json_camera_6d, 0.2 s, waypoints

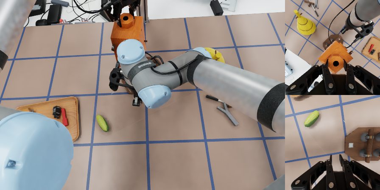R -10 15 775, 7 43 90, 15 -90 42, 30. L -59 -265 647, 5 40 91, -79 58 -21, 53. Camera 798, -5 -42 -91
{"right": {"position": [-0.010, 0.015, 0.775], "rotation": [-0.987, -0.104, 0.121, 0.146, -0.896, 0.418], "gripper": 0.030}, "left": {"position": [-0.059, -0.265, 0.647], "rotation": [0.610, 0.711, -0.350, -0.790, 0.576, -0.207], "gripper": 0.053}}

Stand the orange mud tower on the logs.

{"right": {"position": [-0.010, 0.015, 0.774], "rotation": [-0.987, -0.104, 0.122, 0.146, -0.896, 0.419], "gripper": 0.029}, "left": {"position": [-0.040, -0.263, 0.645], "rotation": [0.599, 0.714, -0.361, -0.798, 0.568, -0.202], "gripper": 0.013}}
